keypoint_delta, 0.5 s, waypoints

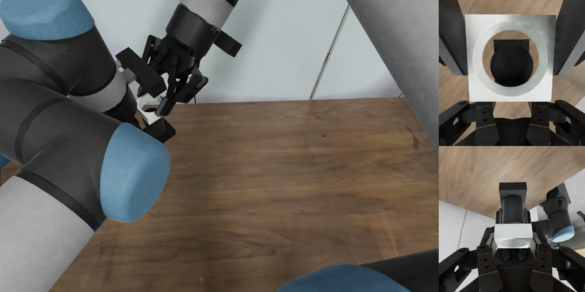R -113 380 322, -54 69 -49, 67 0 -74, 45. L -157 458 280, 7 100 6, 68 0 -74, 42. Camera 756, 0 86 51, 100 0 0

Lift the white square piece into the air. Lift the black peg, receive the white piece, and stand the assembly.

R497503496527500470474500529 L500500500473500529527500471
